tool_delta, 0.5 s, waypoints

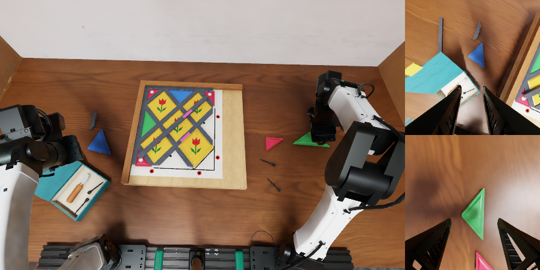R 419 688 343, 34 94 -3, -9 0 -100, 78. L -352 576 223, -15 90 40, 93 0 36, 34. Camera 751, 1 90 43, 100 -2 0

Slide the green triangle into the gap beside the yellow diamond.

R482497543500501501501 L500500500500500500501
